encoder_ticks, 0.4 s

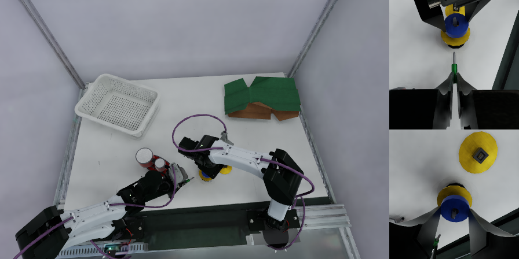R joints 55 104 77 -68 20 100, 203 -64 70, 22 -26 -94, -70 -71 3, 49. L joints -56 61 15 22 7 4, 157 38 78, 39 -82 -42, -91 -43 0, 9. Camera -85 13 959, 48 -3 -88, -6 -100 0
2672,3228,2929,1273,2276,3187,49,1406,2742,2219,2293,2132,2096,9

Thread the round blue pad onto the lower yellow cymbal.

2669,3221,2889,1329,2275,3184,7,1406,2742,2219,2293,2132,2096,0
